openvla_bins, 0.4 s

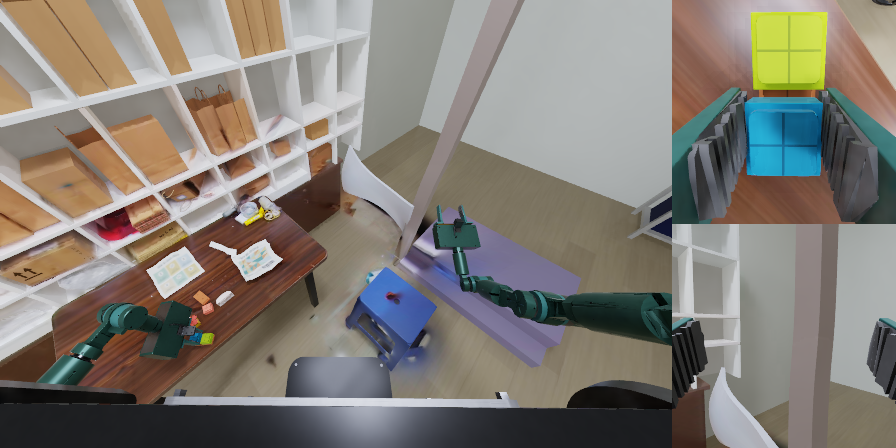R 463 -61 886, 0 -94 35, 100 0 -2, 80. L -498 403 775, 22 60 77, 9 77 -63, 32. Base. Camera 891, -1 -64 -77

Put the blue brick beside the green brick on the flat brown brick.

128 128 128 128 128 128 255 131 130 131 128 128 127 84 128 128 128
